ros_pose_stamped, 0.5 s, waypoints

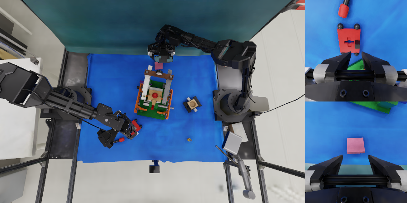R 275 -37 83, -10 5 -99, -6 100 5, 64. L -130 135 80, 0 -1 -100, 75 66 -1, 25. Camera -147 15 801, 21 -2 -98, 2 -100 2
right_pose: {position: {x: 0.2750, y: -0.0375, z: 0.0826}, orientation: {x: 0.031, y: -0.998, z: -0.025, w: 0.050}}
right_gripper: {position: 0.0639}
left_pose: {position: {x: -0.1301, y: 0.1353, z: 0.0803}, orientation: {x: 0.411, y: 0.912, z: -0.003, w: 0.001}}
left_gripper: {position: 0.0252}

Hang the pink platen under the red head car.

right_pose: {position: {x: 0.2747, y: -0.0365, z: 0.0845}, orientation: {x: 0.039, y: -0.997, z: -0.021, w: 0.063}}
right_gripper: {position: 0.0648}
left_pose: {position: {x: -0.1302, y: 0.1373, z: 0.0793}, orientation: {x: 0.413, y: 0.911, z: 0.001, w: 0.001}}
left_gripper: {position: 0.0257}
